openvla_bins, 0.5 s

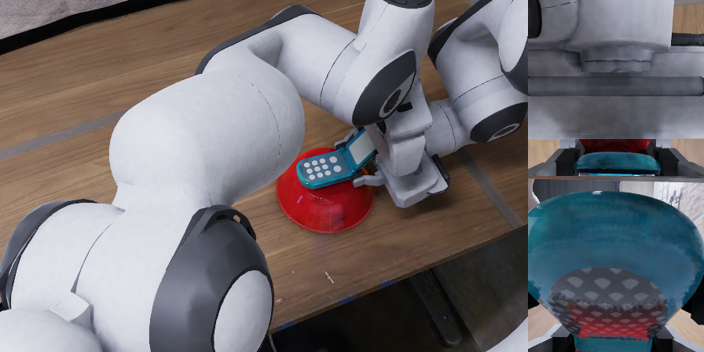R 137 -21 984, -93 36 -3, -33 -79 51, 52. L 163 -56 946, 1 55 83, 33 78 -53, 51. Camera 883, 0 -55 -84

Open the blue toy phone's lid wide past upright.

127 128 127 129 128 127 145 128 128 128 128 128 128 157
